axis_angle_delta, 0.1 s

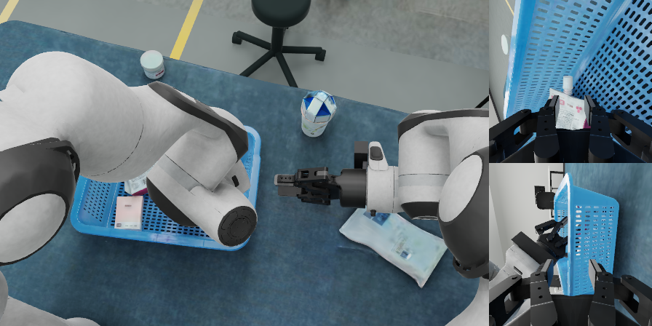R 397 -62 115, -13 97 -19, 3 -19 -98, 44. L 400 164 69, 49 53 -69, -50 -48 -72, 32. Camera 18 -76 1033, 40 10 -91, 24 -97 0

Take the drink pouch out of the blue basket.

right position: 0.0 0.0 0.0; gripper: 4.4
left position: 1.0 -0.5 -0.1; rotation: 0.03 -1.00 -0.01 2.9; gripper: 3.2
